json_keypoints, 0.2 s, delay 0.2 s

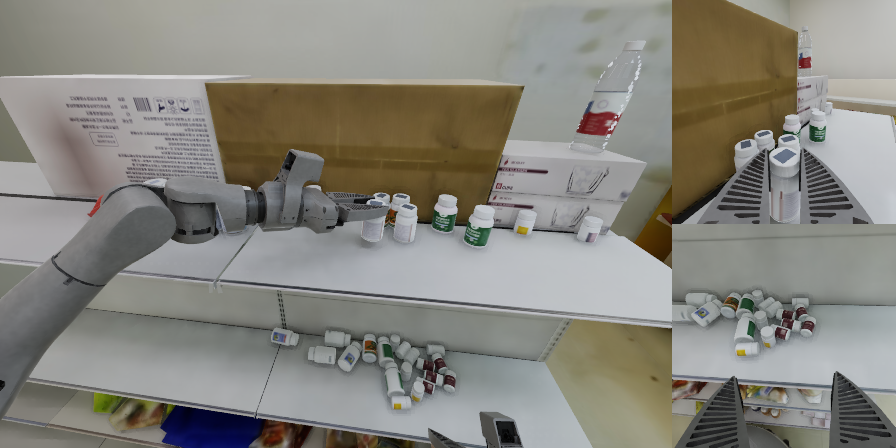R 351 -258 130, 67 1 -74, -1 -100 -2, 119. L 565 -57 606, 47 -86 -22, -88 -47 -2, 39. Base. Camera 59 24 855, 86 0 -50, 0 -100 0
{"right": {"points": [271.2, -259.3, 219.4, 351.8, -188.4, 131.8, 351.0, -326.9, 128.5]}, "left": {"points": [508.9, 45.7, 632.3, 538.6, -71.2, 605.4, 591.0, -43.1, 606.8]}, "base": [0.0, 0.0, 0.000]}

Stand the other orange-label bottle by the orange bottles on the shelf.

{"right": {"points": [271.1, -259.2, 219.3, 351.7, -188.3, 131.6, 351.0, -326.8, 128.4]}, "left": {"points": [526.6, 42.3, 624.0, 580.7, -62.7, 600.2, 597.6, -52.1, 600.2]}, "base": [-0.1, 0.1, 0.001]}
